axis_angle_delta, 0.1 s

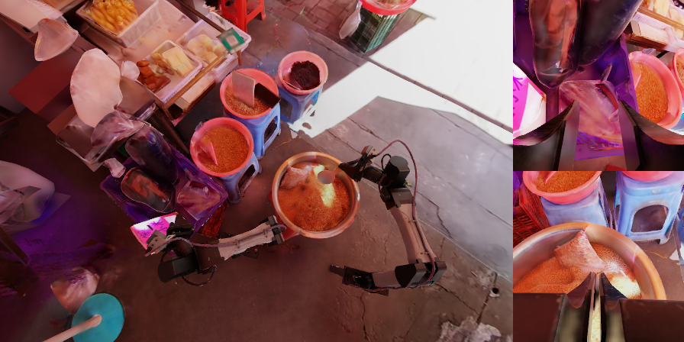R 418 -33 771, 33 90 -29, 91 -39 -16, 5. L 31 534 824, 56 79 -23, 79 -44 42, 39. Camera 44 233 1671, 28 7 -96, 26 -97 0

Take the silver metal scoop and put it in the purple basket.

right position: -2.9 4.4 1.2; rotation: -0.21 -0.96 0.17 18.8; gripper: 0.0
left position: 5.4 -5.0 0.6; rotation: -0.78 0.01 -0.62 12.5; gripper: 4.1
